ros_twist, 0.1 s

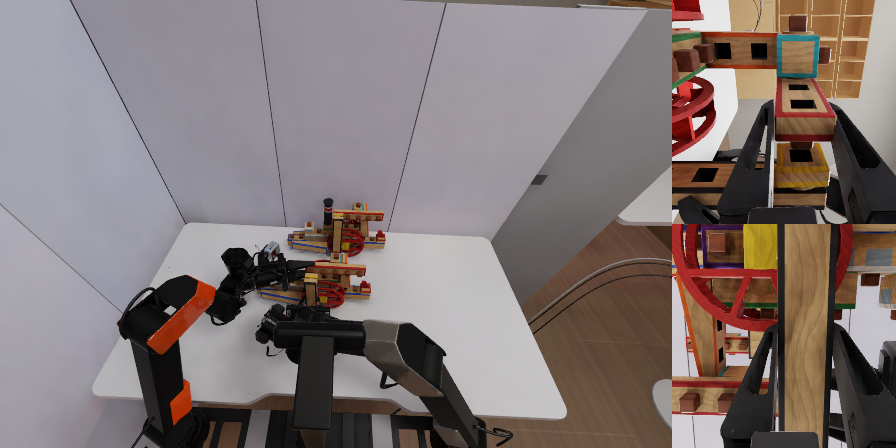R 273 39 127, 87 -2 -50, 2 100 0, 31. L 331 43 192, 26 -97 1, 1 1 100, 31. Camera -100 -13 808, 70 -1 -72, 3 -100 4

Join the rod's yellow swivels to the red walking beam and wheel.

right_twist: {linear: {x: 0.004, y: 0.005, z: -0.001}, angular: {x: 0.00, y: 0.00, z: 0.00}}
right_gripper: {position: 0.000}
left_twist: {linear: {x: 0.000, y: 0.000, z: 0.000}, angular: {x: 0.00, y: 0.00, z: 0.00}}
left_gripper: {position: 0.000}
